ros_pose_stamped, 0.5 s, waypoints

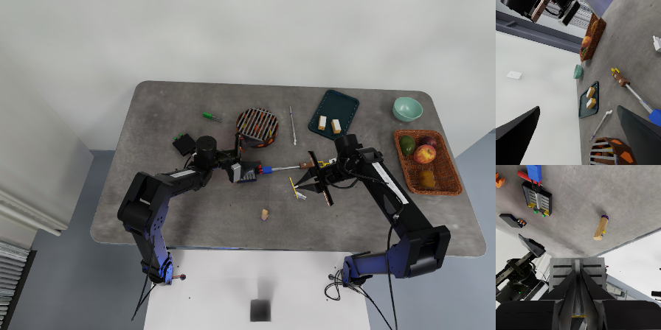R 244 -122 195, -1 75 -67, -86 -35 -37, 5. L 364 -1 188, 27 -95 -13, -30 5 -95, 86. Camera -126 47 979, 49 -1 -87, 1 -100 2
right_pose: {position: {x: 0.2442, y: -0.1222, z: 0.1949}, orientation: {x: -0.793, y: 0.451, z: 0.208, w: 0.353}}
right_gripper: {position: 0.0047}
left_pose: {position: {x: 0.3639, y: -0.0007, z: 0.1879}, orientation: {x: 0.204, y: -0.724, z: 0.658, w: 0.003}}
left_gripper: {position: 0.0864}

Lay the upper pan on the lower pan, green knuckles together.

right_pose: {position: {x: 0.2486, y: -0.1404, z: 0.1918}, orientation: {x: -0.831, y: 0.407, z: 0.143, w: 0.352}}
right_gripper: {position: 0.0000}
left_pose: {position: {x: 0.4218, y: 0.0118, z: 0.1669}, orientation: {x: 0.261, y: -0.756, z: 0.599, w: -0.033}}
left_gripper: {position: 0.0876}
